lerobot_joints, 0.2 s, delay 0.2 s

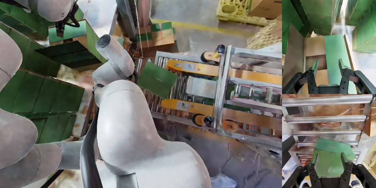R joints 33 21 2 -114 -11 128 -48, 492 89 117, 0 -18 -98, 100 5 0, 70. L joints 16 13 -8 -99 44 101 -112, 568 474 337, -18 63 -75, 95 32 4, 63. Camera 294 -95 833, 9 14 -99, 25 -96 -11
{"right_j1.pos": 33.3, "right_j2.pos": 20.5, "right_j3.pos": 1.7, "right_j4.pos": -114.2, "right_j5.pos": -11.3, "right_j6.pos": 128.3, "right_j7.pos": -48.1, "right_grip.pos": 77, "left_j1.pos": 16.3, "left_j2.pos": 12.7, "left_j3.pos": -8.2, "left_j4.pos": -99.0, "left_j5.pos": 43.5, "left_j6.pos": 100.7, "left_j7.pos": -111.9, "left_grip.pos": 69}

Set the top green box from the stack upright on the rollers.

{"right_j1.pos": 33.3, "right_j2.pos": 20.5, "right_j3.pos": 1.7, "right_j4.pos": -114.2, "right_j5.pos": -11.3, "right_j6.pos": 128.3, "right_j7.pos": -48.1, "right_grip.pos": 77, "left_j1.pos": 15.4, "left_j2.pos": 7.0, "left_j3.pos": -8.6, "left_j4.pos": -98.0, "left_j5.pos": 40.0, "left_j6.pos": 93.4, "left_j7.pos": -107.1, "left_grip.pos": 68}
